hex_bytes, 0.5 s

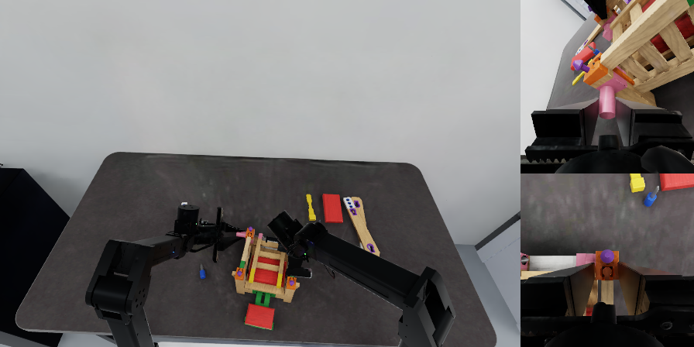R 122 774 397, 9 87 49, 98 0 -18, 24. L -51 803 436, 90 36 24, -10 71 -70, 17. Camera 886, 1 75 66, 100 -2 0

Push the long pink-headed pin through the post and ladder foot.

8168288097F07F880CFFF7DD7FA7C881B7DE7F0FFF
